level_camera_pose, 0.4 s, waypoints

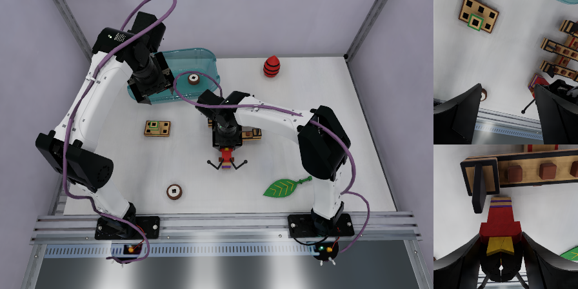R 26 793 420, 0 97 26, 100 0 1, 44. L -172 600 488, -4 91 42, 91 -14 40, 65. Camera 872, -1 88 48, 100 1 0
R506698355500597526600500501044 L457650372496591542591486540065

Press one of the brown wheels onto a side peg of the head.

R507672356496597526600505495030 L459631370506580560591471530071
